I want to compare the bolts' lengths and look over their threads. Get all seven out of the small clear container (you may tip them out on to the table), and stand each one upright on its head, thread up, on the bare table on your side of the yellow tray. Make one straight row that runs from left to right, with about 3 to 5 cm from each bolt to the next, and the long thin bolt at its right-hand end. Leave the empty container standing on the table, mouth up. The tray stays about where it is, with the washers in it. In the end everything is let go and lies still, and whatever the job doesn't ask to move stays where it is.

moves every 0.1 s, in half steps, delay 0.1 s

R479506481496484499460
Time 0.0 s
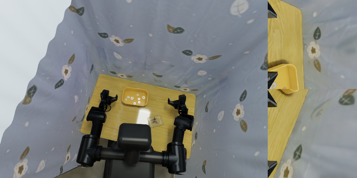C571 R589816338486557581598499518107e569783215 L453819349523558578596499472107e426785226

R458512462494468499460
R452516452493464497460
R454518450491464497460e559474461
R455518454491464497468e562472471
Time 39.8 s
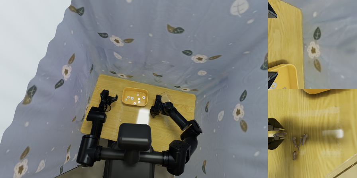C571 R546852304495599484597500474013e592765255 L453819349523558578596499472107e426785226

R499510508500490500500e497488523
R499508504500494500500e499488520
R503508506
R504510501
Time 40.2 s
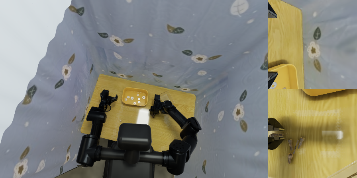C571 R546854306496599485598500479013e591764258 L453819349523558578596499472107e426785226

R500512500
R498508500
R498504498
R498504500
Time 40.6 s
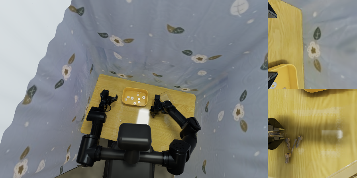C571 R547855306497599485598500478013e591764258 L453819349523558578596499472107e426785226

R496504499
R496504499
R498504498
R498504498
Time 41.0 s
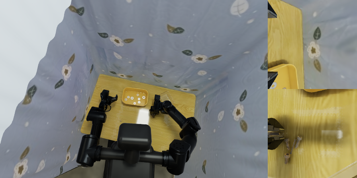C571 R547856306496599485598500478013e590764258 L453819349523558578596499472107e426785226

R498506498
R500500500
hold
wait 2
R500502500500500500491
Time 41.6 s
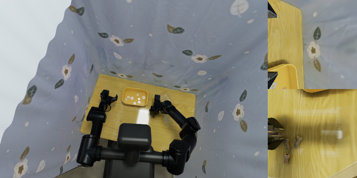C571 R546856306496599485598500479014e590764258 L453819349523558578596499472107e426785226

R500502500500500500491
R500502500500500500495
hold
hold
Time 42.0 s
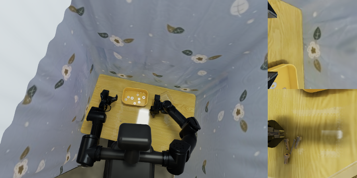C571 R547856306496599485598500479006e591764258 L453819349523558578596499472107e426785226

hold
R498486498
R500470498
R489474510509490509500
R481486519519478517500
R474488516521474519500
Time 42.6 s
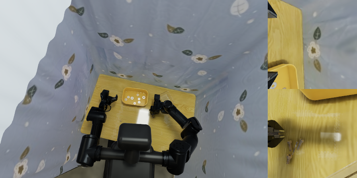C571 R544852307491599490599508487006e593763257 L453819349523558578596499472107e426785226

R472486514523474517500
R467486507524474515500
R462488502524476515500
R457490494524476515500
